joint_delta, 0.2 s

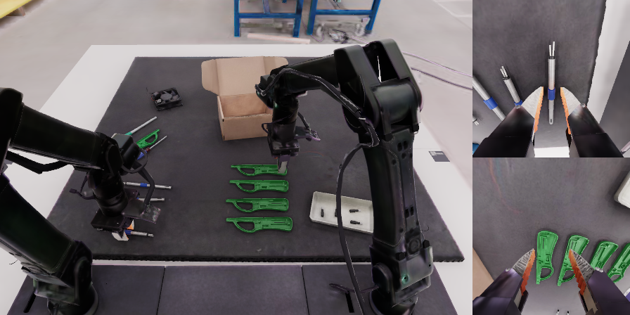R joints 28 123 90 -58 0 108, 369 -123 52, -1 0 -100, -100 -9 1, 55. L joints -10 83 30 -37 0 87, 181 250 15, -1 0 -100, -99 16 1, 27. Camera -220 -7 623, 73 0 -69, 0 -100 -1

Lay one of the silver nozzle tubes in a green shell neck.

R481390399491503330501 L500502500503500501499
